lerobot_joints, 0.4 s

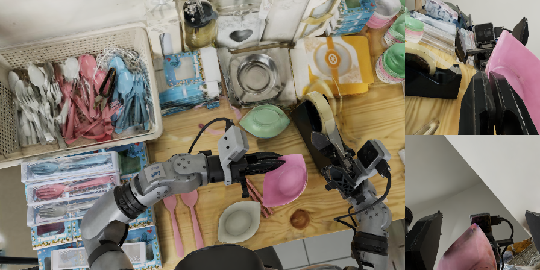R joints 3 -32 -27 -3 96 38 70, 218 -216 214, 43 54 72, 85 1 -52, 78. L joints -65 32 -46 -13 -88 32 -10, 222 -140 190, -5 -100 -3, -91 3 41, 4. Camera 106 23 907, 25 -5 -97, -18 -98 0
{"right_j1.pos": 3.3, "right_j2.pos": -32.1, "right_j3.pos": -27.3, "right_j4.pos": -3.0, "right_j5.pos": 96.3, "right_j6.pos": 38.2, "right_j7.pos": 70.5, "right_grip.pos": 98, "left_j1.pos": -65.3, "left_j2.pos": 32.3, "left_j3.pos": -45.7, "left_j4.pos": -13.2, "left_j5.pos": -88.2, "left_j6.pos": 32.4, "left_j7.pos": -9.6, "left_grip.pos": 4}

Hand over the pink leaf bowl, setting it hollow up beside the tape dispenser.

{"right_j1.pos": 0.9, "right_j2.pos": -39.9, "right_j3.pos": -38.5, "right_j4.pos": 8.2, "right_j5.pos": 94.5, "right_j6.pos": 43.5, "right_j7.pos": 72.6, "right_grip.pos": 100, "left_j1.pos": -70.2, "left_j2.pos": 24.6, "left_j3.pos": -51.3, "left_j4.pos": -10.6, "left_j5.pos": -90.2, "left_j6.pos": 37.4, "left_j7.pos": 2.3, "left_grip.pos": 0}
